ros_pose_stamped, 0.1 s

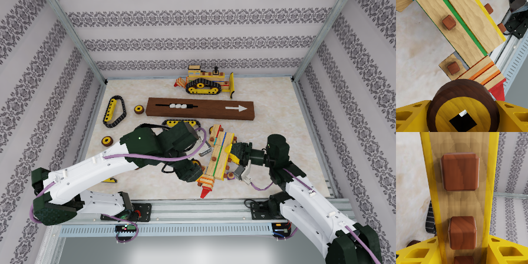R 192 -110 164, 31 92 -26, 8 25 97, 31. L 111 23 233, 4 -46 -89, -83 -51 22, 51. Camera -102 2 848, 49 1 -87, -1 -100 -1
right_pose: {position: {x: 0.1919, y: -0.1103, z: 0.1638}, orientation: {x: 0.126, y: 0.784, z: 0.600, w: 0.101}}
right_gripper: {position: 0.0314}
left_pose: {position: {x: 0.1105, y: 0.0231, z: 0.2328}, orientation: {x: 0.858, y: -0.455, z: 0.130, w: 0.198}}
left_gripper: {position: 0.0511}

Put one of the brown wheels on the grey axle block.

right_pose: {position: {x: 0.1919, y: -0.1103, z: 0.1638}, orientation: {x: 0.125, y: 0.783, z: 0.600, w: 0.101}}
right_gripper: {position: 0.0000}
left_pose: {position: {x: 0.1156, y: 0.0112, z: 0.2333}, orientation: {x: 0.843, y: -0.476, z: 0.130, w: 0.213}}
left_gripper: {position: 0.0108}
